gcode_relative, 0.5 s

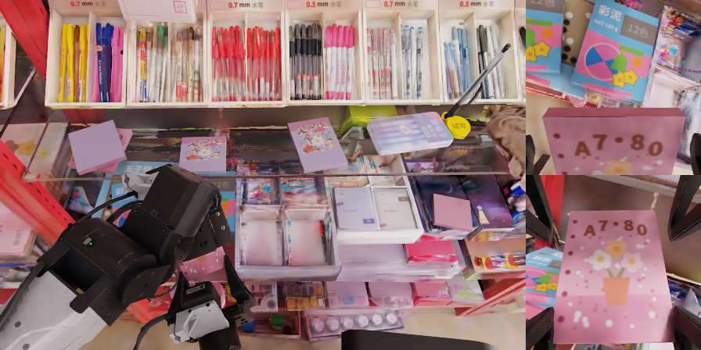R 203 91 162, 96 27 -1, 26 -94 23, 74. L 258 118 206, 60 -2 -80, 27 -94 22, 97. Camera 5 8 712, 57 -2 -82, -2 -100 1

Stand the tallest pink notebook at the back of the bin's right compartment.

T1 G91 G1 X0.0 Y0.0 Z0.0 A0.0 B0.0 C0.0 S67.0
T2 G91 G1 X0.6 Y0.2 Z-1.3 A0.0 B0.0 C0.0 S98.2
